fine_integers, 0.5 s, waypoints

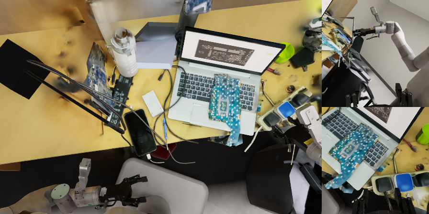R 445 -307 144, 51 41 -76, 72 -69 11, 52. L 125 65 120, 42 -90 16, -71 -21 68, 70. Camera 189 24 1000, 23 7 -97, 30 -96 0
44537,-30661,14418,-25410,-11466,-10014,5220,12492,6467,12045,14686,-2831,10234,7000

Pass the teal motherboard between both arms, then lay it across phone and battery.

43920,-28229,13288,-22197,-18246,-5600,5138,12496,6456,12040,14684,-2825,10231,7000
